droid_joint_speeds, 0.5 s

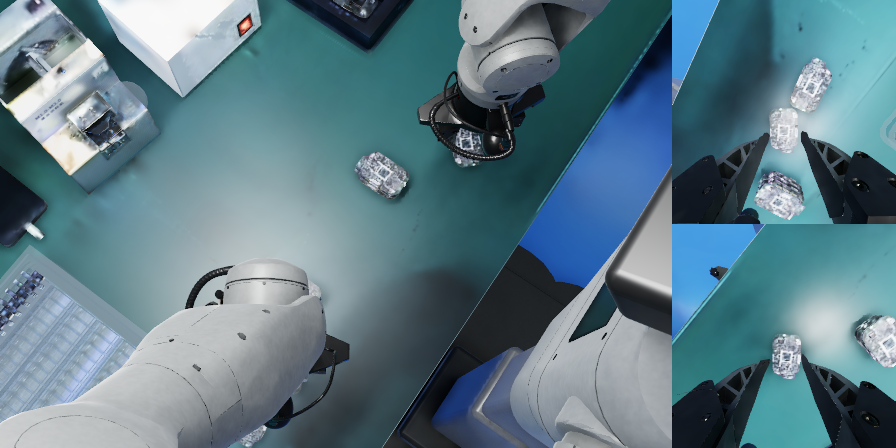R joints -153 43 110 -128 6 18 38, 240 -213 24, -2 0 -100, 70 72 -2, 47. L joints 155 64 -113 -123 62 -28 -18, 263 157 25, -2 1 -100, 82 57 -1, 47. Camera 161 199 947, 16 -23 -96, -82 -58 0

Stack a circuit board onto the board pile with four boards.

[-0.07, 0.02, 0.02, 0.04, 0.00, 0.01, -0.03, 0.68, 0.05, 0.01, 0.00, 0.04, 0.02, 0.02, 0.01, 0.68]
